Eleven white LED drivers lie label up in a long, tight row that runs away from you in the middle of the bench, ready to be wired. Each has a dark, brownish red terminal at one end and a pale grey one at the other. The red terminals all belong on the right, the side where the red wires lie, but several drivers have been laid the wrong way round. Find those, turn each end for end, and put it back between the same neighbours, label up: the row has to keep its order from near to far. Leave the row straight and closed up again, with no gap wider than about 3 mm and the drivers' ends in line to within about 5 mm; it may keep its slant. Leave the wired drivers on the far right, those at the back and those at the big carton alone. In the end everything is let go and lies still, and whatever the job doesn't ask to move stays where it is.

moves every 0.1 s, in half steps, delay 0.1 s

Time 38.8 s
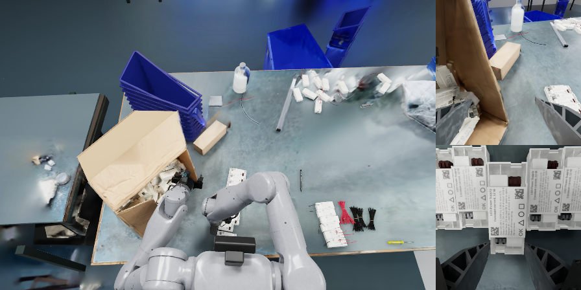C557 R496831343500600500481500402037e542704340 L469787393517556581598501479079e421774276

R498512496
R499510497
R500510500
R500510500e511518504
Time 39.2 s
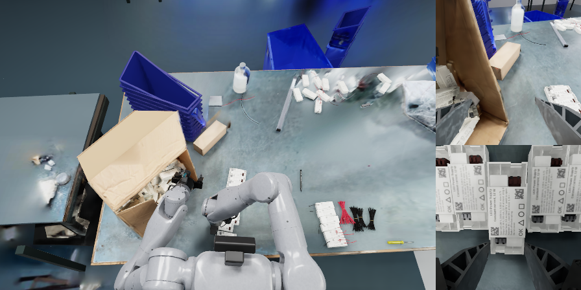C557 R496833343500600500480500402037e545708341 L469787393517556581598501479079e421774276

R501512498e514520504
R500510496
R501508498
R500510500
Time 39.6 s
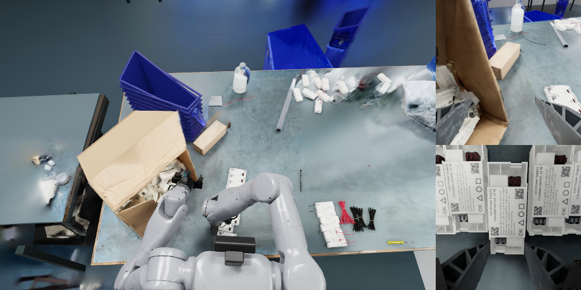C557 R496835343500600500480500402037e546711341 L469787393517556581598501479079e421774276

R500508500
R501504498
hold
hold
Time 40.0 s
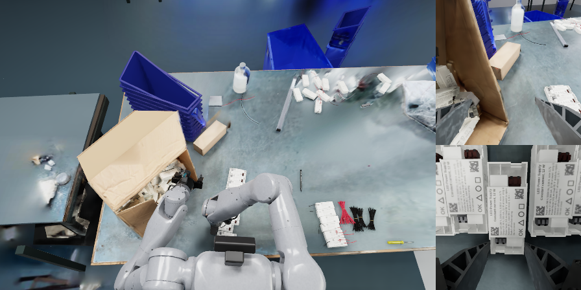C557 R496836343500600500480500402037e546712341 L469787393517556581598501479079e421774276

R497500498500500500514
R494500499499500502510
R485498503500500500506
R476496505
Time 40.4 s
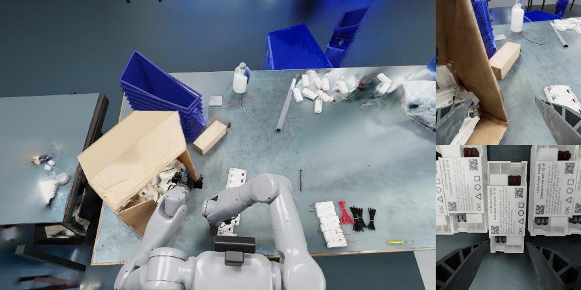C557 R496836344500600500480500402047e546712341 L469787393517556581598501479079e421774276

R469494498
R469496494e492512498
R478498478e498512499
R488500465
